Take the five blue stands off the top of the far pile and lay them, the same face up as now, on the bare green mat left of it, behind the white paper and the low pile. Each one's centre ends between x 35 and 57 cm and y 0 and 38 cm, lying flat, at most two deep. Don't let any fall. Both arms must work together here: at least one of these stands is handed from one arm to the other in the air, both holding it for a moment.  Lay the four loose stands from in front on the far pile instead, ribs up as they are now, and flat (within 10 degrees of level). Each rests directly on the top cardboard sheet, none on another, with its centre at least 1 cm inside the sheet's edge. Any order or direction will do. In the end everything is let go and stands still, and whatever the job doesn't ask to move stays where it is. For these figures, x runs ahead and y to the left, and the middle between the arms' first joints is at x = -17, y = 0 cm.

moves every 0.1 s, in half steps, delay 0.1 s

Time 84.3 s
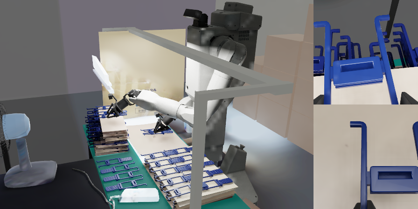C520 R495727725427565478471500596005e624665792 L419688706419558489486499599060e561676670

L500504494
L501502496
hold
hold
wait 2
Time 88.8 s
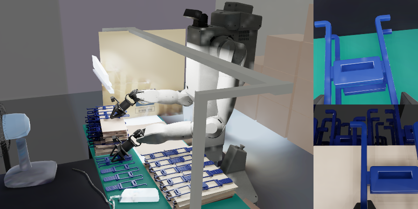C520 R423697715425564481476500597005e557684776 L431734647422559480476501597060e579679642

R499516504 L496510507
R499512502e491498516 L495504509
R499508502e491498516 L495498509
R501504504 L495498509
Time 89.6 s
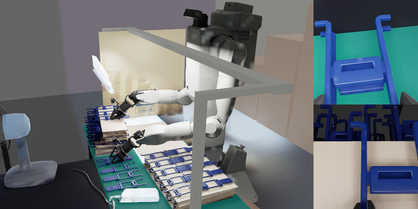C520 R422699716425564481476500597005e556684779 L431736648421559481477500597060e578679642

hold
hold
R500500500501500498515 L500500500500500500514
R500500500501502498515 L500500500500500500510
R500500500500500500513 L500500500500500500509
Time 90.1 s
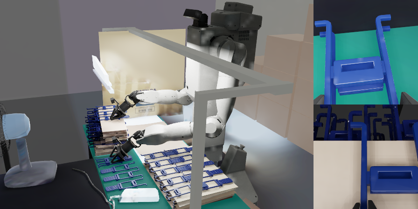C520 R422699716425564482476499597017e556684779 L431736648421559481477500597068e578679642

hold
hold
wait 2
R504482501 L502482501
R508464502 L506464502
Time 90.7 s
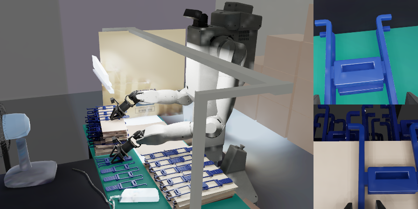C520 R423699716426564482476499597019e556684779 L431735648421559481477500597068e579679642

R523458507499502502512 L514444502500500500512
R535464516499504504512e522498533 L521434498500500500512
R542480514499502504507e524496546 L527444493501498498508
R552496521501500504513 L524460494501498498509
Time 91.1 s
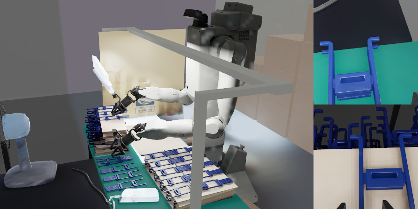C520 R428690717424562481477501597029e560683781 L432722650420558482478500597079e582680641

R560502532500504506513 L521468500501500498508
R570504530498504506519 L515486498501500498505
R572510531500502506513e562484568 L508500494
R570512532501502504516e556480572 L505506491
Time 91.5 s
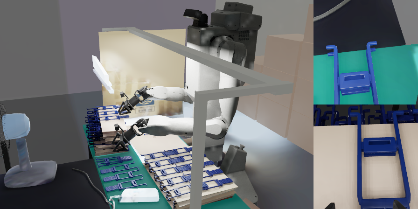C520 R438690721421559482479501598049e569682789 L434717651420558483478499598086e584680640

R567514536501502502510 L504506493
R568518532501504502511 L504504493
R570524526500504500507 L504504493
R567528527502504499508 L504504495
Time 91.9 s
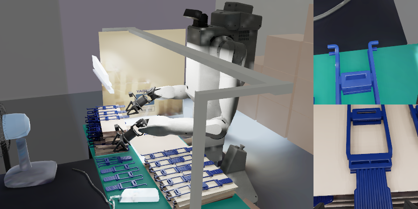C520 R450692727419556483481501598064e580679799 L435717650421558482478499597086e585680640

R566528529502504499506e557474539 L503502497
R565528527501502496506e557472539
R565530527
R566532525501502496500
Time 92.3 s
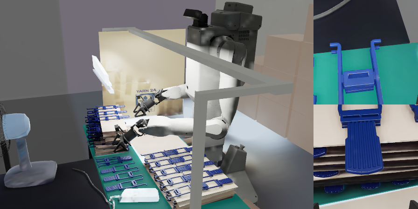C520 R464698732420558485483501599072e593674806 L435718650421558482477500597086e585680640

R565534527504504495500
R563536526504504495500
R562534524502504494500
R564536524502502494500e562470509
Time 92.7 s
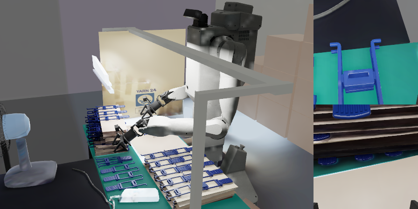C520 R474704737421560488485501599072e602669810 L435718650421559482477500597086e585680640

R563536526502502494500e560468509
R566538523500504492500
R564538523500504492500
R560536523502504494500
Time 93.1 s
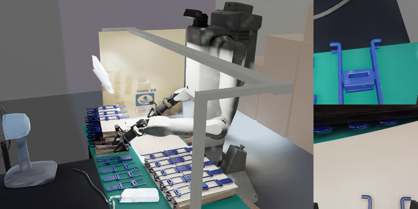C520 R487711741424564490487501599072e614662813 L435718650421559482477500597086e585680640

R562536524502502494500
R562536524502502492500
R560536523502502492500
R539524515
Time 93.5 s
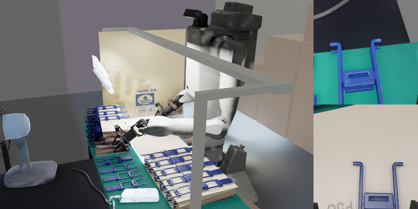C520 R496717745426566491489501599072e620657815 L435718650421559482477500597086e585680640

R532522511
R528520510501502498500e505484520
R528520510e500486521
R524518511503500497500
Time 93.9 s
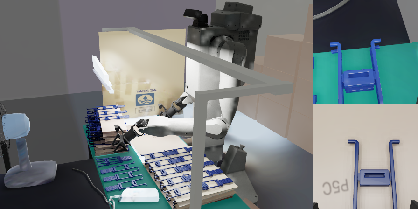C520 R503721747427567492490501599072e623653817 L435718650421559482477500597086e585680640

R518514509
R513512506
R511512505
R511516505501502498500
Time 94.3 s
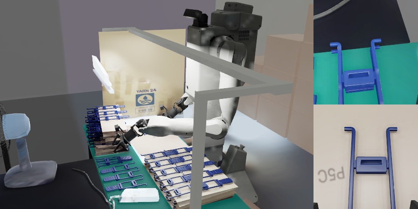C520 R505723749427568493490500600072e624652819 L435718650421559482477500597086e585680640

R512516503e489498516
R510514503e486498519
R503508503
R496502505
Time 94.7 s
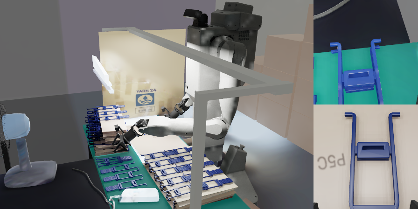C520 R508727749429570493490500600072e623651821 L435718650421559482477500597086e585680640

hold
hold
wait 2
R489508501499500504500
R479518502500500508500
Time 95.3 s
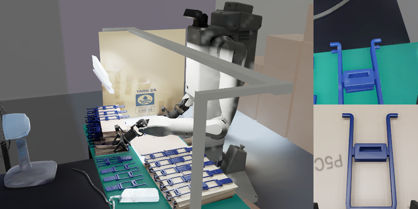C520 R508727749428569493491500600072e622652821 L435718650421559482477500597086e585680640

R463530504500500515500
R451536503499500518500
R454540501500500515500e459528497
R461542499499500510500e460528495
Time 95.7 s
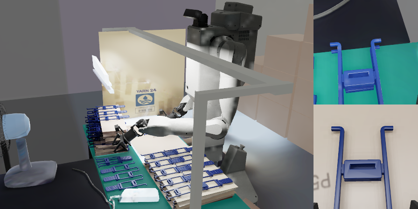C520 R500733751422562494492500600072e618655820 L435718650421559482477500597086e585680640

R474534497500498506500
R485528500
R494514498
R497504497
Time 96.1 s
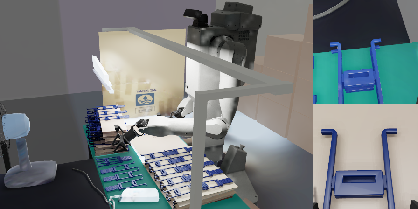C520 R495739751419558494492499600072e613659819 L435718650421559482477500597086e585680640

R501500496498498499460
R501500496498498499460
R502500499500500500471
R502502499500500500474
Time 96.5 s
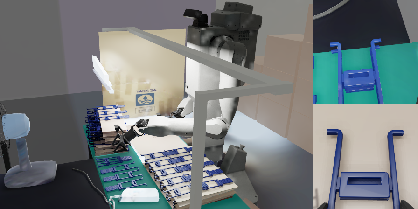C520 R495739750419558493491500600057e613659819 L435718650421559482477500597086e585680640

R501500498500500500474
R500500500500500500474
R496488499
R492476498
R483452493
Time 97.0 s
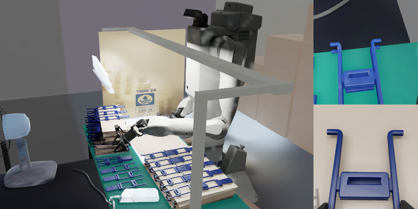C520 R495738750419559493491500600057e612659819 L435718650421559482477500597086e585680640

R477436493
R479444494e489496516
R487462496e490496514
R494484500
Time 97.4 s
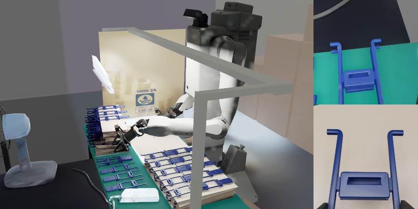C520 R492728748419558493491501600057e612659820 L435718650421559482477500597086e585680640

R499494502
hold
hold
hold
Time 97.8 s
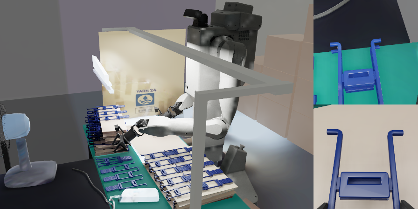C520 R491727748419558493491500600057e611659821 L435718650421559482477500597086e585680640

hold
R493484490
R485470479499498502490
R470440458498496506490
R458420442498496506490
R450406436498494508490
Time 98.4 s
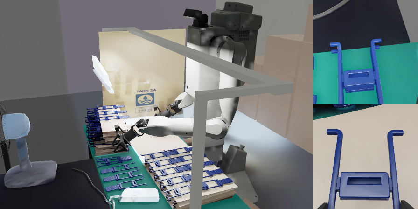C520 R489720744419559492490499599057e610660819 L435718650421559482477500597086e585680640

R446402435497494510490e485540442
R446408435498496508490e485544427
R449412429496498505490
R441424435496496505490
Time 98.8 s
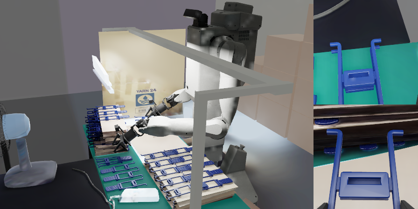C520 R480703732418556489486499599057e605668810 L435718650421559482477500597086e585680640

R437434445496496505490
R438452455499496504490e461540426
R442462456e466536424
R442474456498498499490
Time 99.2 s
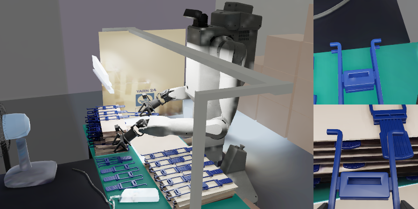C520 R468691721417553486482499598057e595676800 L435718650421559482477500597086e585680640

R439482460
R432486462498496499490
R432490462
R431496464499496498490
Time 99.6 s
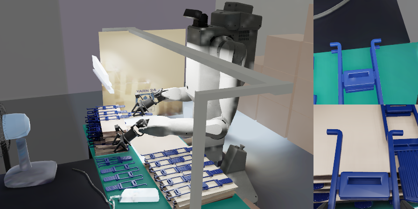C520 R457689714418554484481499598057e585681789 L435718650421559482477500597086e585680640

R431500466
R431500466501498498490
R431500466501498498490
R431500464499496498490
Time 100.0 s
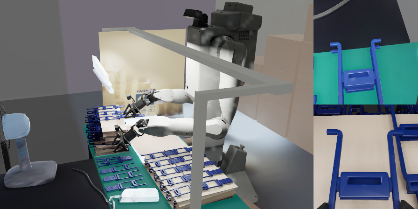C520 R443690707419557483479499598057e571684781 L435718650421559482477500597086e585680640

R431500466
R434502469499496498490
R442502469e431496487
R457500477e440494498
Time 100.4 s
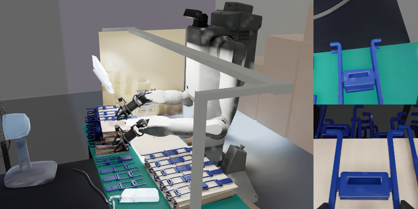C520 R433691702421558481476500597057e561684776 L435718650421559482477500597086e585680640

R468506487502498501490
R476518495
R483524495
R490522493
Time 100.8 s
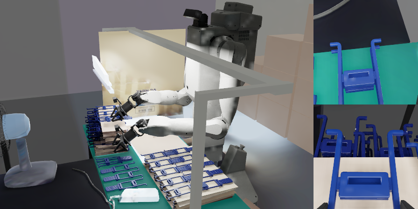C520 R426693700421558481476500597057e553683776 L435718650421559482477500597086e585680640

R492514491e480496511
R493510494e481496517
R493510502
R495512505
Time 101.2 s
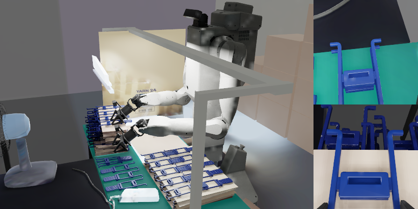C520 R426697698422559479475501597057e551683777 L435718650421559482477500597086e585680640

R498516501
R500512500
R499504502
hold
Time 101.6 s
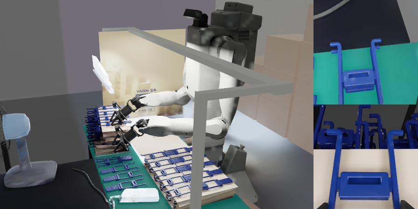C520 R425699699421559480476500597057e550683778 L435718650421559482477500597086e585680640

hold
hold
R500500500500500500514
R500502500500500500513
R498500499500500500512
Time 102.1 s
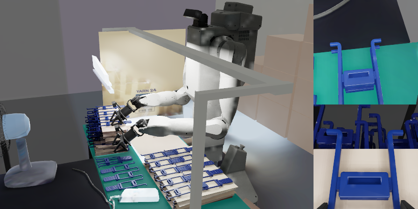C520 R425699699421559480476500597062e550683778 L435718650421559482477500597086e585680640

hold
hold
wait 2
R504486501
R506472502
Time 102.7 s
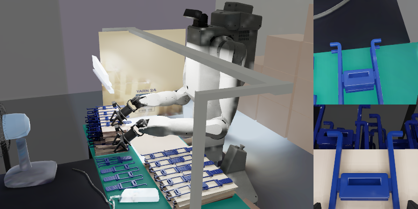C520 R425699699422559480475500597068e550683778 L435718650421559482477500597086e585680640

R520446504500500500512
R531430509500500500512
R534444505498500499515
R532472503498500499510
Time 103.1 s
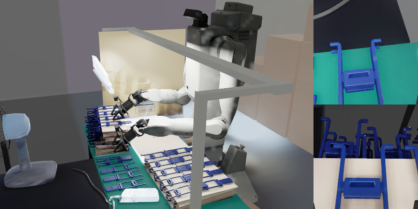C520 R429686700421557480475499597082e552683778 L435718650421559482477500597086e585680640

R520496504499500498506e507500510
R508502502e499498510
hold
hold
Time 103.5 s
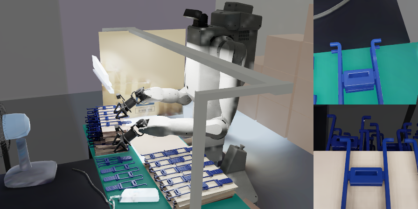C520 R432686700422559479475500597087e554683779 L435718650421559482477500597086e585680640

hold
hold
hold
hold
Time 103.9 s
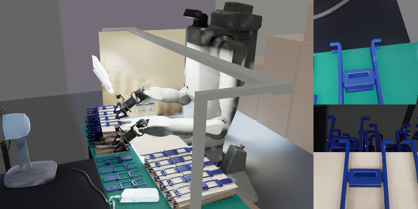C520 R432686700422559480475500597087e554683779 L435718650421559482477500597086e585680640

hold
hold
hold
hold
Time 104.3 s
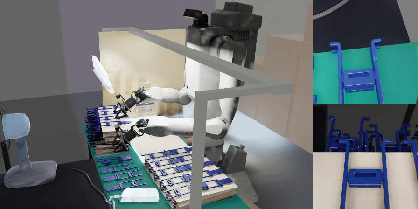C520 R432686700422559480475500597087e554683779 L435718650421559482477500597086e585680640

hold
hold
hold
hold
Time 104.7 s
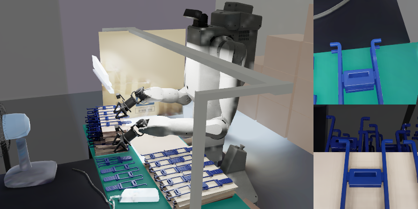C520 R432686700422559480475500597087e554683779 L435718650421559482477500597086e585680640

done
